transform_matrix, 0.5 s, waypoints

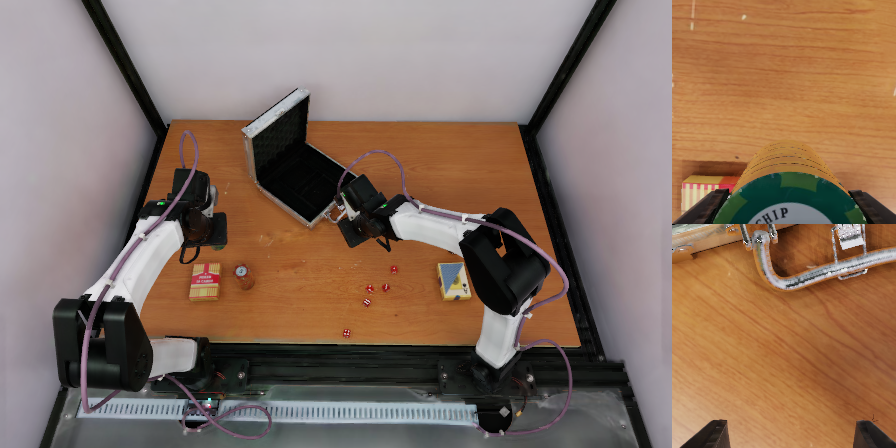R 339 -24 74, 41 27 -87, 55 -84 0, 42. L 288 299 130, 40 3 -92, 9 -100 1, 40. Camera -175 4 934, 52 1 -85, 1 -100 -1
right matrix: 0.728 0.546 0.414 0.339 0.473 -0.838 0.273 -0.024 0.496 -0.003 -0.869 0.074; gripper: 0.042
left matrix: 0.914 0.095 0.395 0.288 0.089 -0.995 0.033 0.299 0.397 0.005 -0.918 0.130; gripper: 0.040

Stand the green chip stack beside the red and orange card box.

right matrix: 0.582 0.717 0.383 0.392 0.602 -0.697 0.389 0.080 0.546 0.005 -0.838 0.066
left matrix: 0.817 0.443 0.369 0.230 0.405 -0.896 0.179 0.407 0.410 0.003 -0.912 0.106; gripper: 0.000
